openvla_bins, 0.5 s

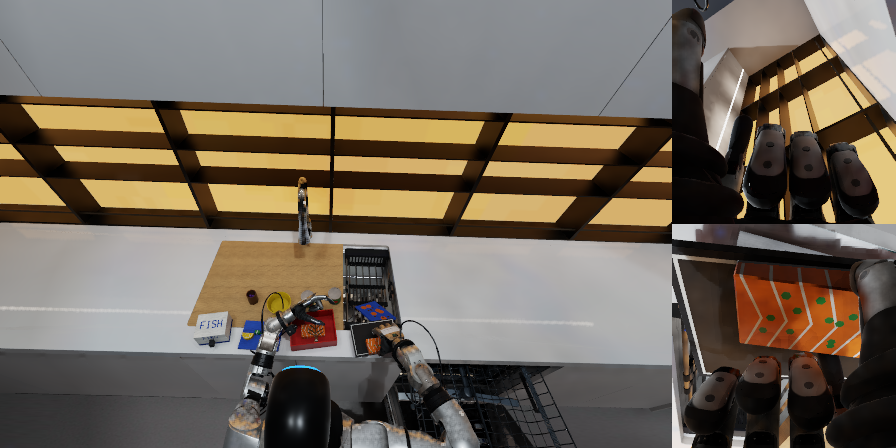R 139 395 865, -31 72 62, 16 68 -71, 43, tips -8 -68 143, -8 -126 145, 3 -82 91, 19 -84 92, 32 -91 85. L -27 279 831, 90 33 -29, 42 -83 37, 58, tips -8 66 141, -8 140 142, 6 89 85, 19 95 84, 32 100 78. Camera 963, 3 -70 -71

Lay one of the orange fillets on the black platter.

129 127 128 128 128 128 94 128 128 128 128 128 128 128 128 128 128 128 128 128 128 128 128 128 128 128 128 128 192 128 128 128 128 128 128 128 128 128 128 128 128 128 128 128
